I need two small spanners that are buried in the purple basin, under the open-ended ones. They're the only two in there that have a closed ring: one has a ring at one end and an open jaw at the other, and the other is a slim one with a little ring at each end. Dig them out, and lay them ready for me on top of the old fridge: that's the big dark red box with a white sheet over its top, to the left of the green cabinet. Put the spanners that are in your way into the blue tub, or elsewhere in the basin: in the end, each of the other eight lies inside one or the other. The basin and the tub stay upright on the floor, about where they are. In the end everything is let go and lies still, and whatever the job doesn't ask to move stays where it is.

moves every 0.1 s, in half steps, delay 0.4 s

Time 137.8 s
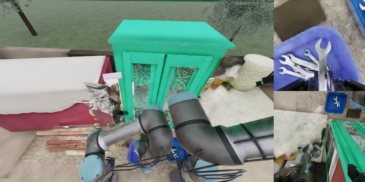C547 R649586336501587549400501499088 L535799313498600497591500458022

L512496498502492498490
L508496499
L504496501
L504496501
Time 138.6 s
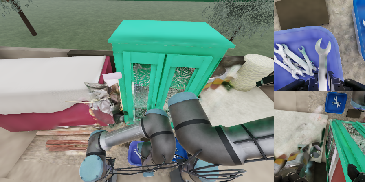C547 R649586336501587549400501499088 L540798311500600500597500475022

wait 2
L513502508498504500490
L530504516496508499490
L557506527492518497490
L580508538489526495490
L605510548485538492490
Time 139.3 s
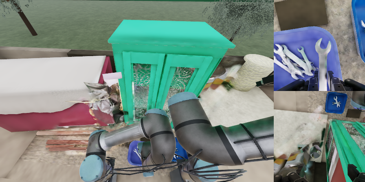C547 R649586336501587549400501499088 L540798311500600500597500474022

L624512556479548491490
L643516561475558491490
L661518565471564490490
L673522563471564492490
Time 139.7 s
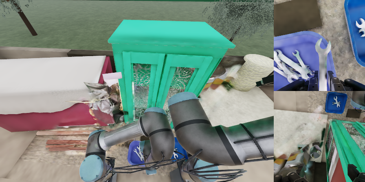C547 R649586336501587549400501499088 L550798315502600496593496464022

L682526558470560494490
L683530548478544497490
L683536538486530498490
L666550525492516499490
